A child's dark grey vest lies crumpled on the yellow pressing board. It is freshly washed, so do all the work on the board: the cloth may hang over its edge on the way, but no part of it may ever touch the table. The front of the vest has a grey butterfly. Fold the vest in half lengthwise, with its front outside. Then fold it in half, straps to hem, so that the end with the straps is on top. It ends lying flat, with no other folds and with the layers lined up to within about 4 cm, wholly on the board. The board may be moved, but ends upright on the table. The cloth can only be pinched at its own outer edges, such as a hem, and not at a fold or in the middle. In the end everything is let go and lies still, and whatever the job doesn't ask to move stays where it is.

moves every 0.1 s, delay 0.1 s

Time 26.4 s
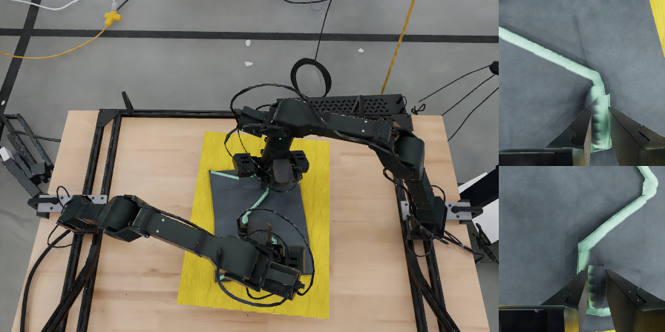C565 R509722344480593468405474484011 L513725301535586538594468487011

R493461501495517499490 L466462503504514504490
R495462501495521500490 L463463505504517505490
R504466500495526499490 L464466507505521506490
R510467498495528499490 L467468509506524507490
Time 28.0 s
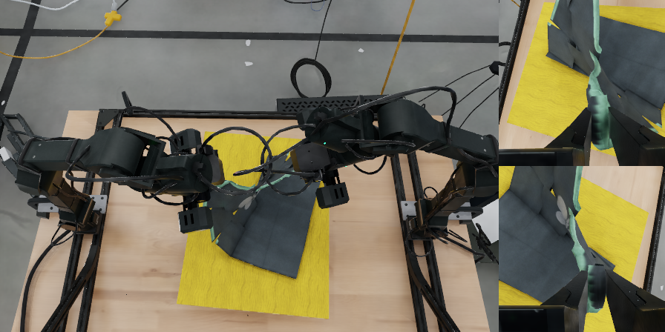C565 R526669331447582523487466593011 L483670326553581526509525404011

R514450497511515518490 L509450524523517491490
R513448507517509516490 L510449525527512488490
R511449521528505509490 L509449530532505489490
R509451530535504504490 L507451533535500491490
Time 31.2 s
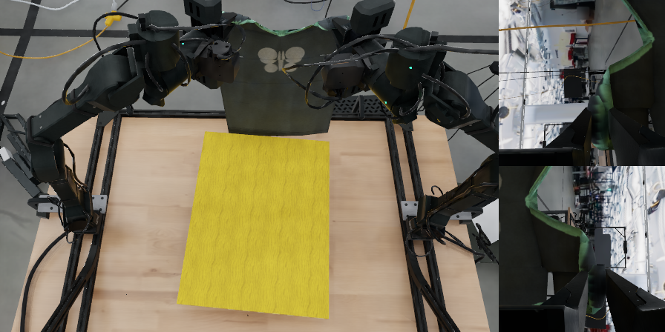C565 R537621379455511588499401512011 L493622384561511579496599489011

hold
hold
hold
hold
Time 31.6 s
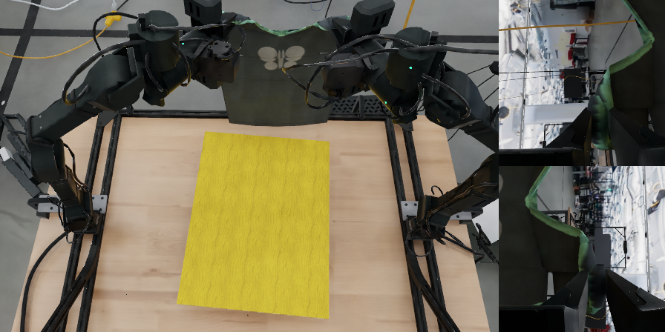C565 R537621379455511588499401512011 L493622384561511579496599489011

hold
hold
hold
hold
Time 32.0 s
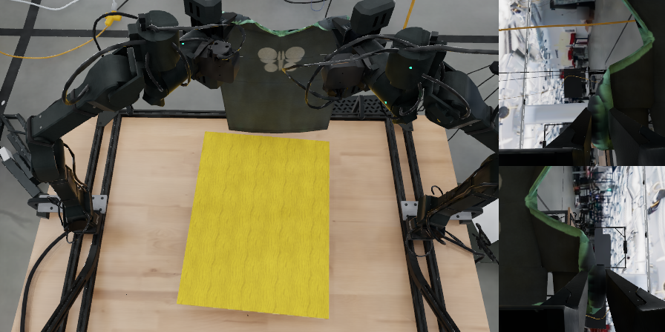C565 R537621379455511588499401512011 L493622384561511579496599489011

hold
hold
hold
hold
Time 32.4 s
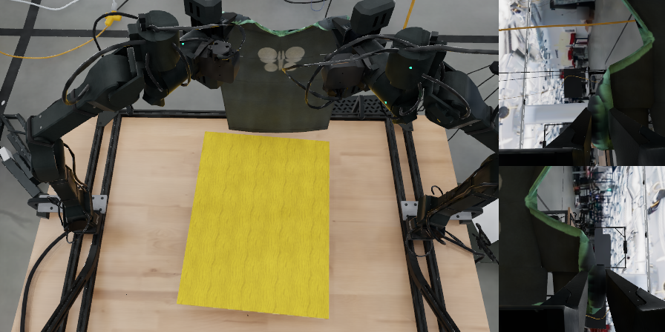C565 R537621379455511588499401512011 L493622384561511579496599489011

hold
hold
hold
hold
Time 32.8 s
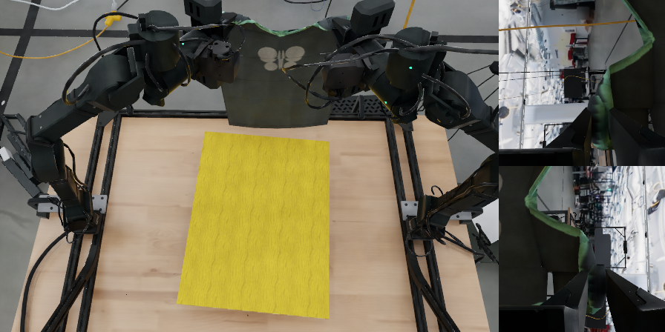C565 R537621379455511588499401512011 L493622384561511579496599489011

R499503492 L499503491499500500490
R499505484499500500490 L498506484
R497509472497500500490 L498510471497500501490
R497512465496500500490 L498512464495500501490
R497513460496500500490 L497512460495500500490
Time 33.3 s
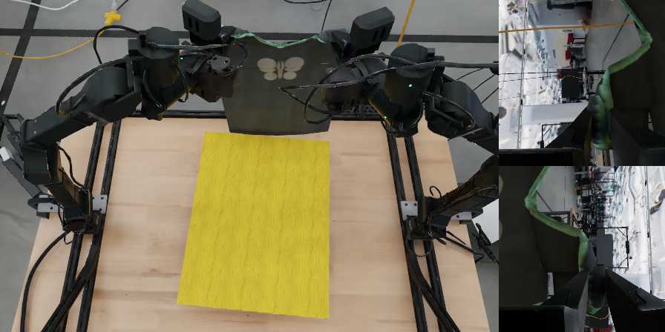C565 R536624369454514588499401515011 L493625373561515578495599485011

R497513460496500500490 L497513461495499501490
R497513460496500500490 L496514461495499501490
R496515460495500500490 L496515460495500501490
R496523458494500501490 L497523458494500501490
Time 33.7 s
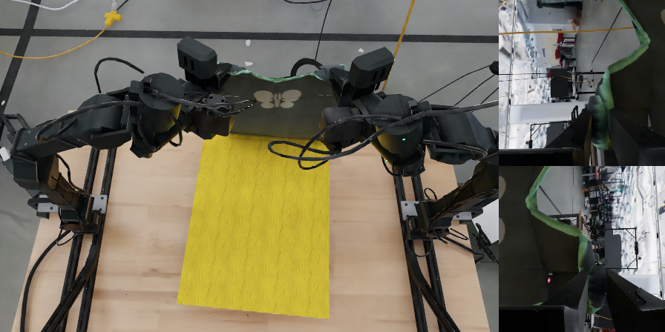C565 R535629352454518587499402520011 L491631357560520577494598479011

R497530457492500501490 L497531457492500501490
R495536456492497503490 L497536455490500501490
R494537454493493505490 L497539455490500500490
R494538454493491505490 L497539456491500500490
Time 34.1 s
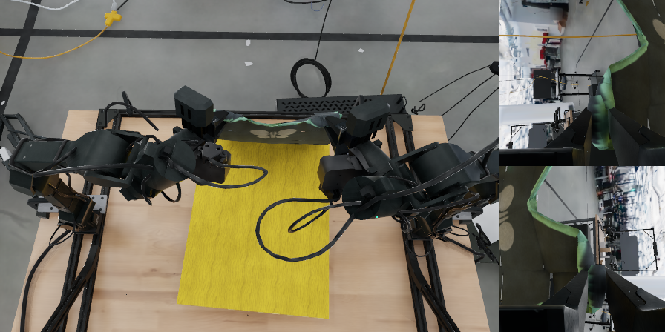C565 R533643334450525583503405530011 L489644338559530575493594468011

R495539455493492504490 L497540456492499501490
R495539456492493503490 L497539456493500501490
R495539456491493502490 L497539457493500501490
R495540456491493501490 L498540457494501500490
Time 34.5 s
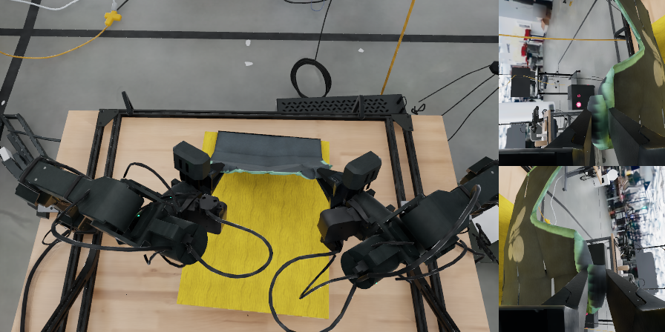C565 R531658317440531574503409541011 L488660320559538571493591458011

R495541456491495500490 L498541458495502499490
R495543458491497499490 L498542459494502499490
R496544459491498499490 L498544460494502500490
R496544459492498498490 L498543459494502500490
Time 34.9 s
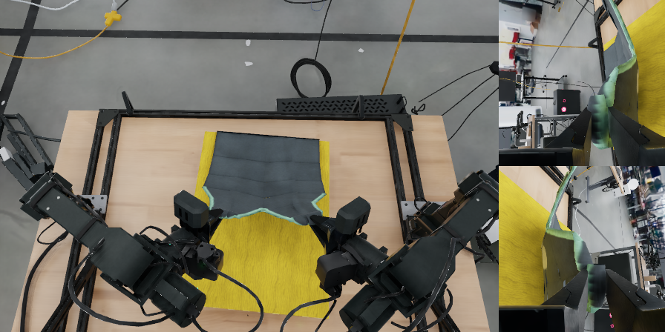C565 R529675299436540566501415552011 L486676304560542568493587452011

R496542458493499498490 L498543458494502500490
R496540456493499499490 L498540456495502500490
R496538454494499499490 L497539454495503500490
R496537452495498499490 L496537453495503500490
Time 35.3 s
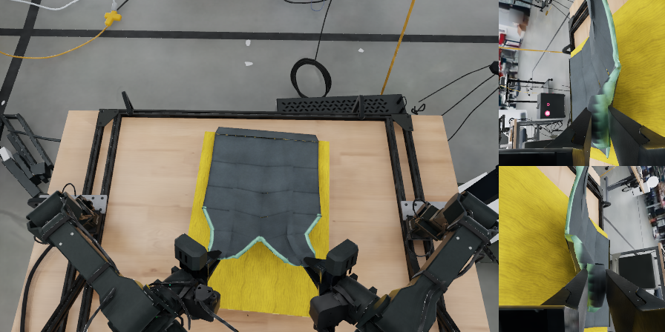C565 R527691282436547561499420560011 L485693287562547563492584446011

R496536452495498499490 L497536453495503499490
R496536455495499499490 L497536455496502500490
R496535459496499499490 L497535459497502500490
R497532469 L498532469
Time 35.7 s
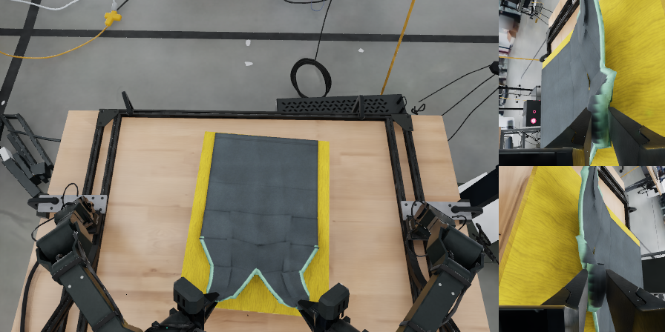C565 R525706264435551556497424565011 L483708269565550558490581442011

R498530476499500499490 L498530477499500501490
R498528481 L499529481
R498529483499501499490 L499529483
R499522487 L499522487
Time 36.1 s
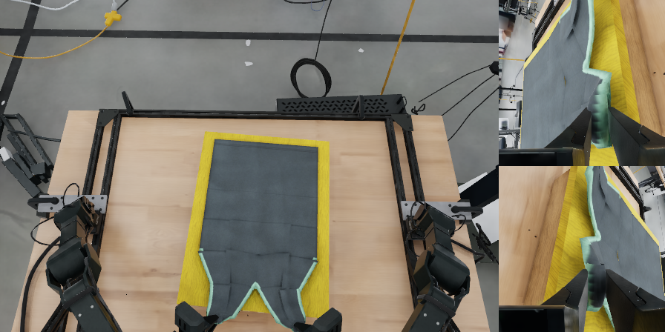C565 R524717256436552557496424565011 L482720261564550558490580441011

R499516491 L499515491
R500507496 L499507495
R500503499 L500502499
hold
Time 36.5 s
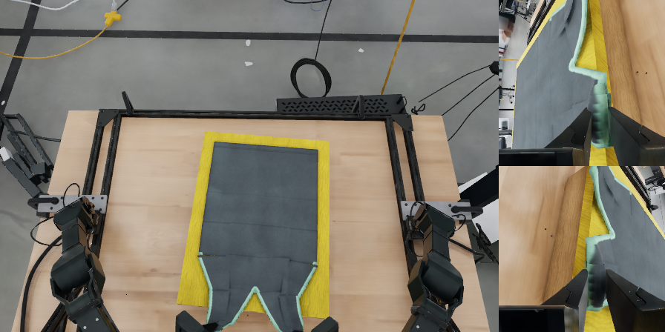C565 R524721254436553556496425565011 L482724259564550557490580441011

hold
hold
R501501506 L501501506
R501501512 L501500512
R501500514 L501500514
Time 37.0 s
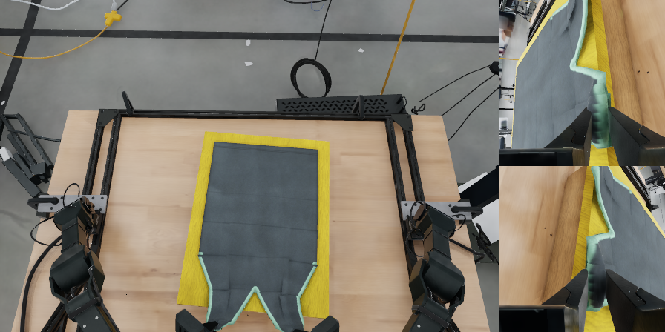C565 R525722256436553556496425566011 L482724261564551557490580441011

R501500513 L501500513
R501500507 L501501507
L500501502
L500500501
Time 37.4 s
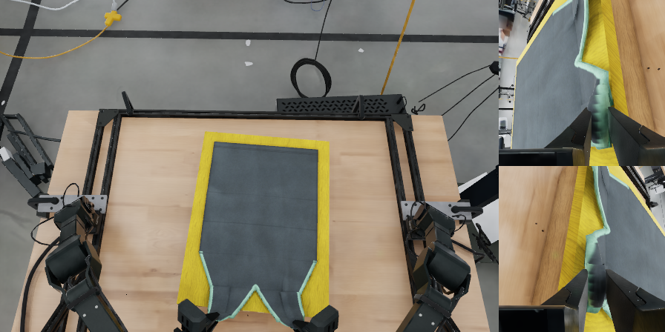C565 R525722259436553556496425566011 L483724264564551557490580440011

hold
hold
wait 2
R500500501500501500514 L500500500500500500523
R499500500500501500509 L500500500500500500523
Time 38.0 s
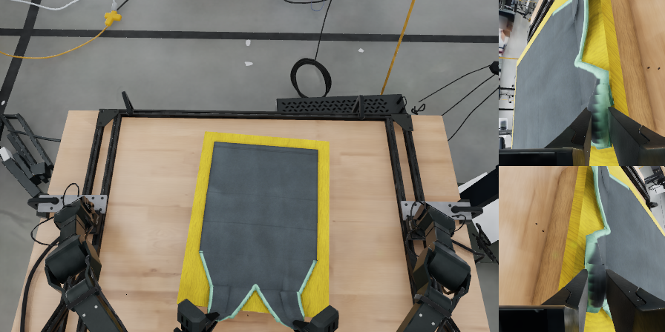C565 R525722259436553556496425566012 L483724264564551557490580441014

R500500500500500500507 L500500500500500500518
hold
hold
hold
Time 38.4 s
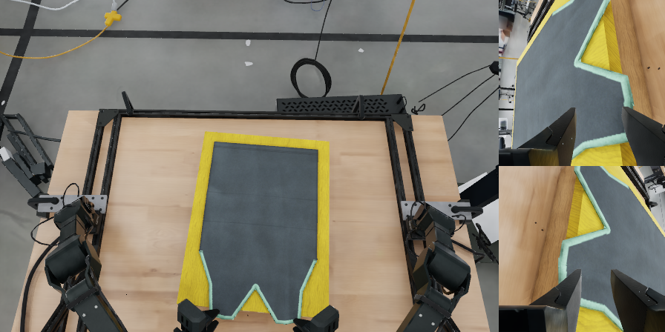C565 R525722259437553557496425566020 L483724264564551557490580441032

hold
R504494496 L496494496
R508488493499498500500 L492488493
R511481491496498501500 L486481489498502499500
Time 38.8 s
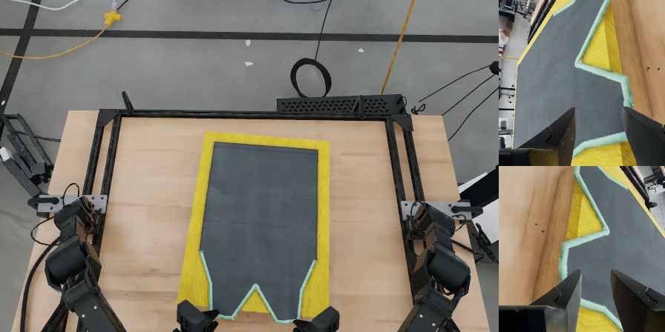C565 R527719258436553556496425566020 L481721263565551557490580441032

R512479491494498503500 L482479488496504498500
R501483502488506504500 L483484495493501497500
R490489514484513505500 L485489504492498497500
R480493524480520505500 L487494510490495496500
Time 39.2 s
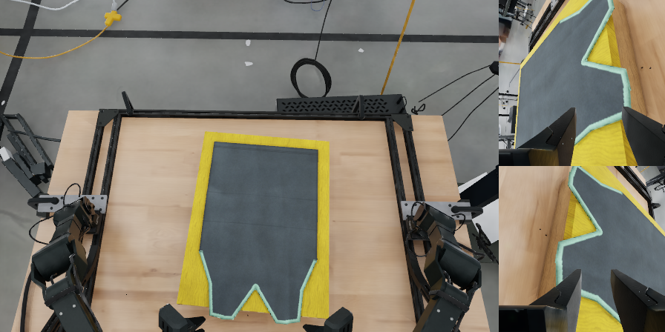C565 R527713258437557553504435576020 L475715261567552553492576435032

R478495527479522505500 L486495512489495496500
R476495527478522506500 L487496512488496495500
R476495527478521506500 L487496512488497495500
R476496527478521506500 L487496512488498495500
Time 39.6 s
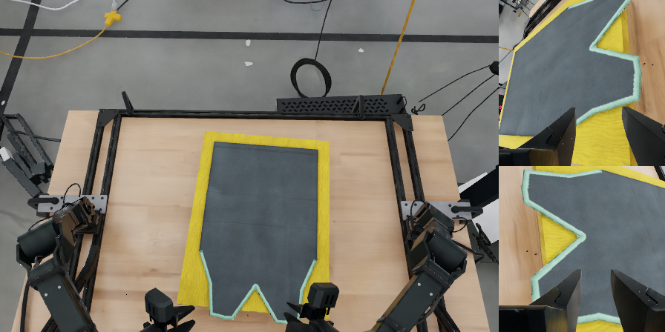C565 R518711269448568552534461586020 L470712265568555548501565424032

R477496527478521505500 L487495512488498494500
R477495526478521506500 L488495512488498494500
R476495525478520507500 L488495511487497494500
R476495526478520507500 L487495511487498495500
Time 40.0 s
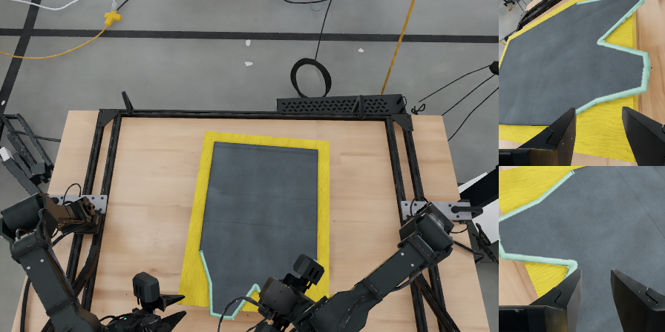C565 R509709280456578544561490579020 L465710270571557541508551414032

R476495526477520507500 L487495512488498495500
R476496527477520507500 L487495512488498494500
R475496527478519508500 L487496512488498494500
R472502528478519507500 L487496511487498494500
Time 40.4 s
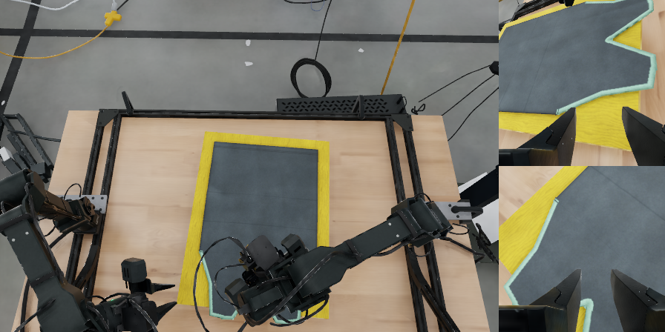C565 R499708291458585531580519557020 L459708275575558533514535407032

R469506529478520507500 L487495511488498495500
R467512531478520507500 L488495511488498495500
R465516532478519507500 L488495512488498495500
R465517532478519507500 L488495511488498494500
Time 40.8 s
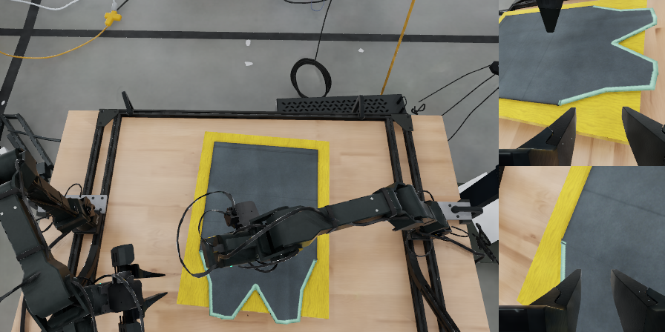C565 R486712304455588517588540524020 L455705280578556526519517403032

R465516531478519507500 L488495511488498494500
R473511524484515506500 L490497509491499496500
R481508517489510505500 L493497507494499497500
R491504507495504502500 L497499503497499499500
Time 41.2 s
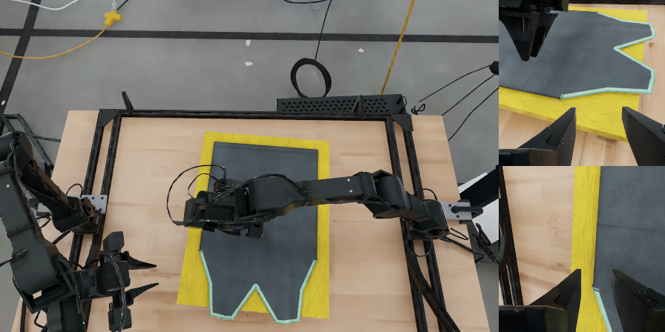C565 R475718314450587507586550495020 L451704283581554520522504402032

R498501502
R500499500
hold
hold
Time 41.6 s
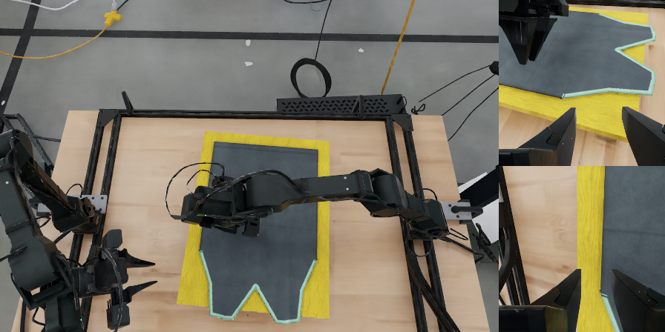C565 R474718315450586506586550493020 L450703284582554520522503403032

hold
hold
R498506501
R495512501
R492518500
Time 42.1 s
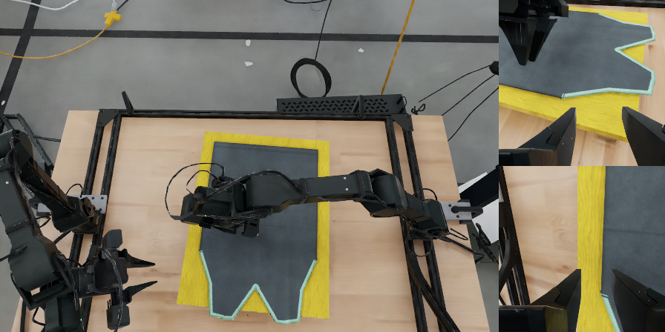C565 R474720315450586506586550493020 L450703283582554520522503403032

R491521500
R493518500
R495514500
R496508500
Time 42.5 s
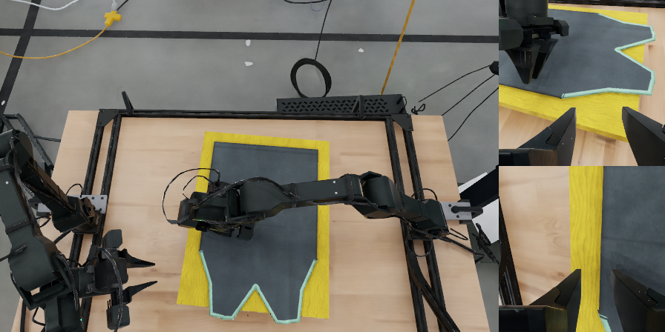C565 R471727315450587506586550492020 L450703283582554520522502403032

R498507499
R499503499
hold
hold
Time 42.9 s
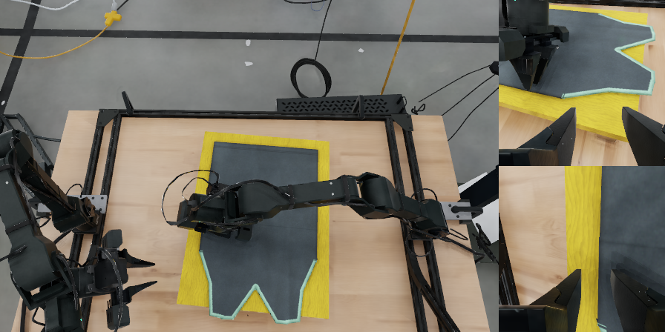C565 R470729315450587506586550492020 L450703283582554520522502403032

hold
R500500500499500500480
R500500500500500500480
R500500500500500500491
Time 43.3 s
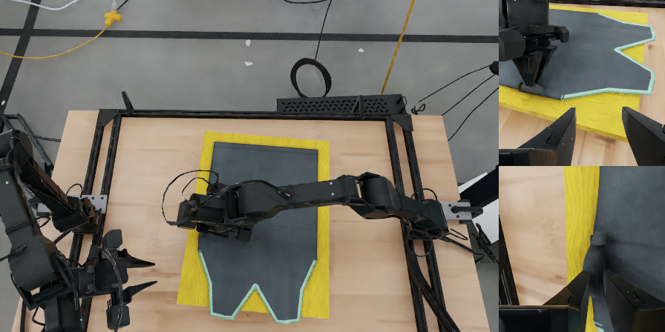C565 R470729315450587506586550492009 L450703283582554520522502403032

R500500500500500500492
R500500500500500500492
R500500500500500500492
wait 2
R502492500500500502492
R505485500500500503492
R512473499500500506492
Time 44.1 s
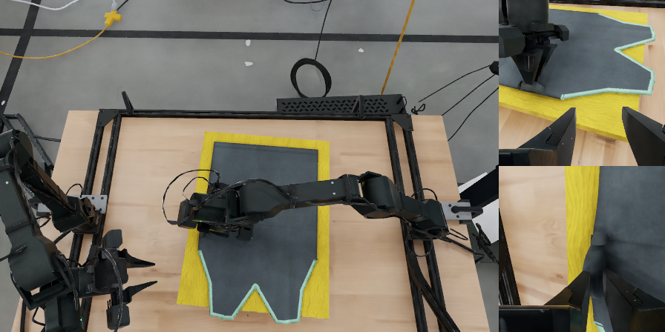C565 R471726315449586506585552492009 L450703283582554520522502403032

R517465499501500508492
R523460498501500510492
R526458498501500510492
R533463498501500510492
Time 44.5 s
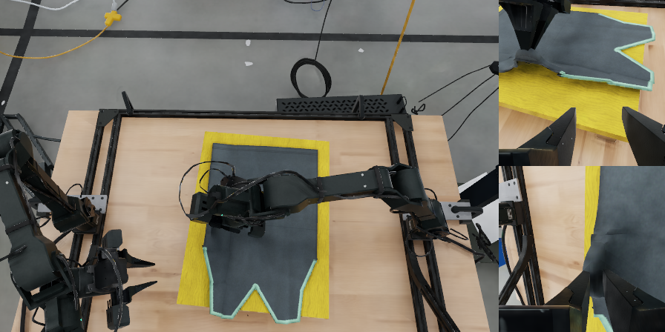C565 R479711314438578507578562493009 L450703283582554520522502403032

R538468498501500510492
R543475497500500510492
R546479497500500509492
R549488497501500509492
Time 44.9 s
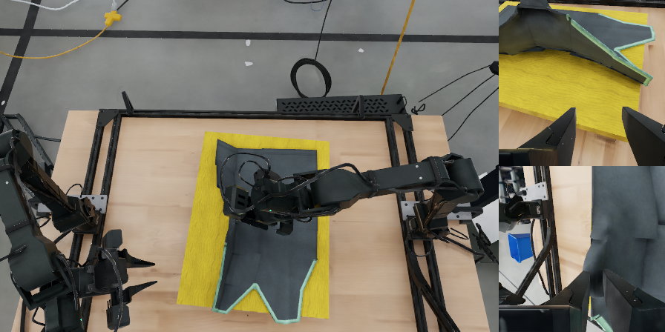C565 R496699313428569507568573494009 L450703283582554520522502403032

R550496497501500509492
R550505497501500510492
R550508496501500510492
R547517497501501510492
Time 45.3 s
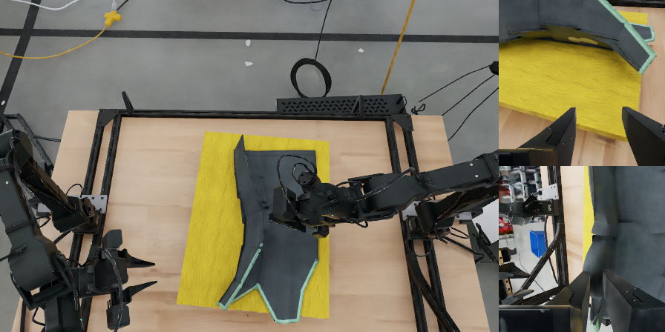C565 R516699311419558508558582496009 L450703283582554520522502403032

R545522497501501511492
R539528498500500510492
R534529498500500509492
R525529499500500506492
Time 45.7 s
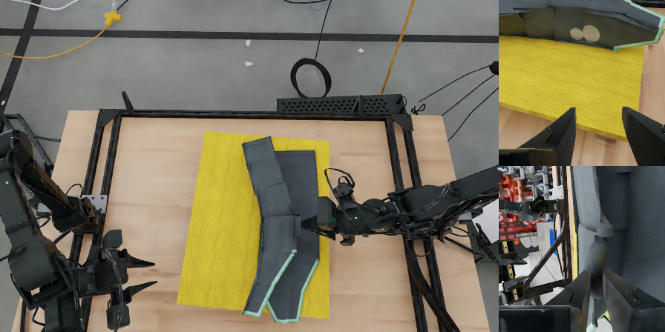C565 R532709310411546508546589496009 L450703283582554520522502403032

R519529498501500504492
R516528499501500504492
R516528499500500504492
R512521499
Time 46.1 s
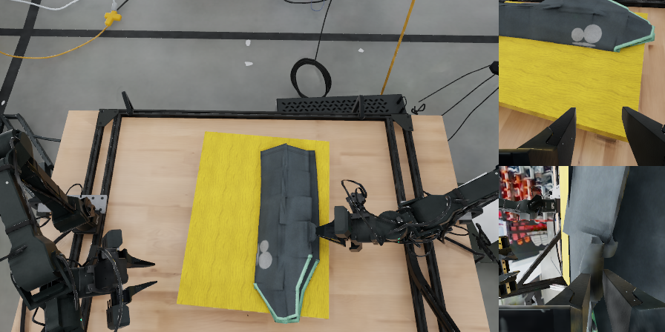C565 R539720309409540509540592497008 L450703283582554520522502403032

R508514500
R504506500
R502503500
hold
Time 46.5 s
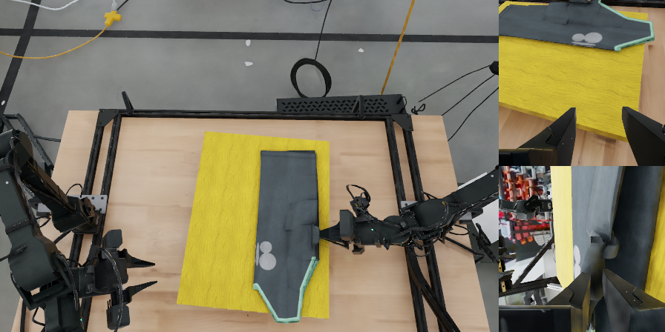C565 R542723309408539508539592497008 L450703283582554520522502403032

hold
hold
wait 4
R500500500501500500526
R500500501501501501526
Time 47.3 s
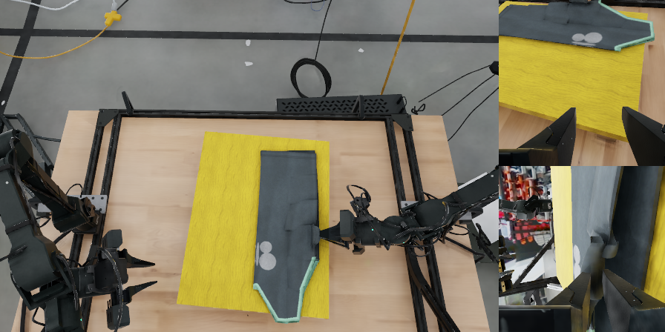C565 R542723309408539509539592497012 L450703283582554520522502403032

R500500500500500501521
R500500500500500500505
hold
hold
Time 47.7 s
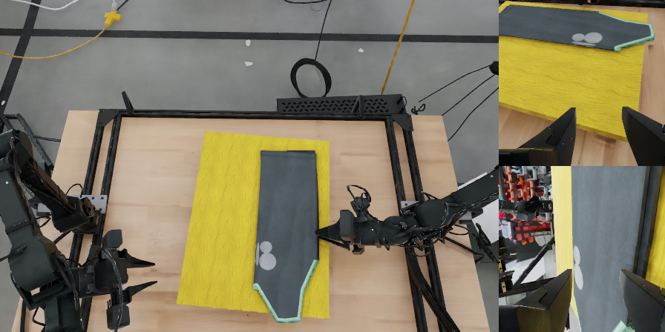C565 R542723309408539509539592497033 L450703283582554520522502403032

hold
R506495500
R512491499
R518485496502499499500
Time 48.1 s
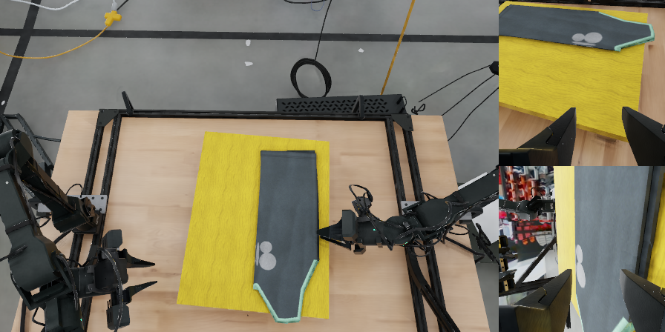C565 R544721309408539509539592498033 L450703283582554520522502403032

R521482495503497499500
R512483488510492497500
R502488481516487495500
R494490475520483495500
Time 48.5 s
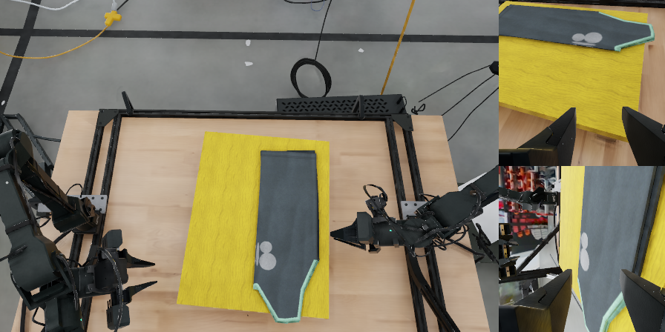C565 R549714304409540504541591512033 L450703283582554520522502403032

R491493474522482494500
R490493473522482494500
R491492474522482494500
R491493474522482493500
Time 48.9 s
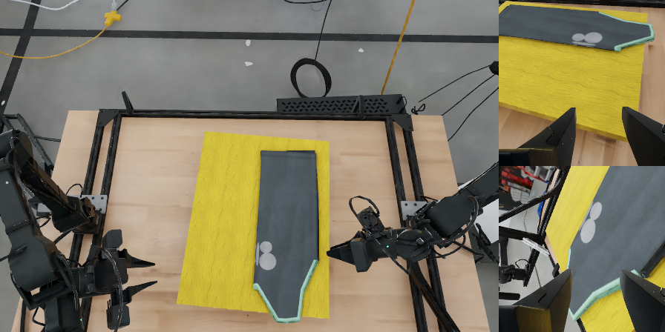C565 R545712294413549496541577548033 L450703283582554520522502403032

R491493473522482493500
R490493473522481494500
R490493474522481494500
R489496474522482494500
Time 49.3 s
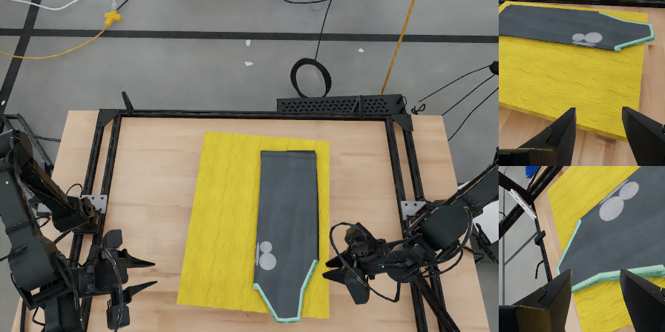C565 R541709283421560491531553579033 L450703283582554520522502403032

R489499473523482494500
R486508470523482493500
R483516468523482493500
R482520468522482494500
